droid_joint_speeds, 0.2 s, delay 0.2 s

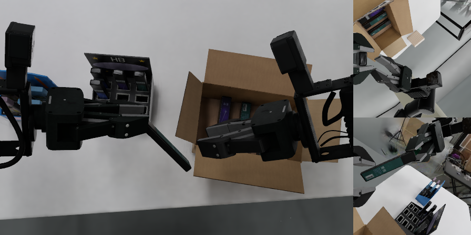R joints -68 -49 67 -96 -108 59 15, 417 -30 279, -7 86 -51, 59 -38 -71, 35. L joints -62 60 -65 -100 99 41 -34, 444 84 315, 5 -96 -28, -68 -24 69, 23. Camera 326 28 803, 24 -1 -97, 0 -100 0

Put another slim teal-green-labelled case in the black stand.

[-0.07, 0.03, 0.12, 0.01, -0.69, -0.11, -1.13, 0.68, -0.01, 0.16, 0.05, -0.40, 0.35, -0.08, 1.05, 0.90]
